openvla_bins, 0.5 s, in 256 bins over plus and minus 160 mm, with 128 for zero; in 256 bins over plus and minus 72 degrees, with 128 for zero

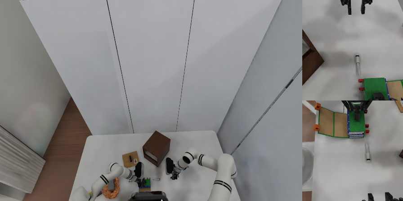R 150 537 1105, -21 68 71, -4 -73 69, 26. L -47 591 1114, 50 59 64, 2 72 -69, 0. Camera 1271, -3 -69 -72

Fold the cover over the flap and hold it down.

128 128 128 128 128 128 107 131 157 66 128 121 134 0
